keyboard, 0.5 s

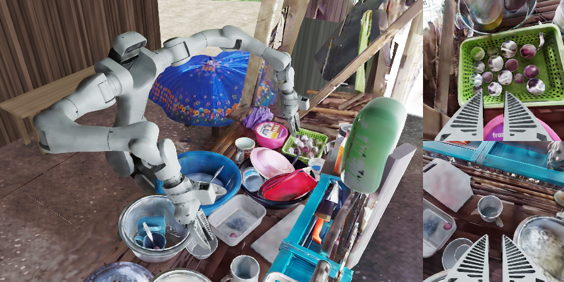R -13 877 728, 39 91 -15, -23 -6 -97, 27. L 442 1000 1548, 28 96 -3, -52 13 -84, 43. Base. Camera 1080, 0 56 83, 100 0 0

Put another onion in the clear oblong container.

L> d10 f33 s1 z2
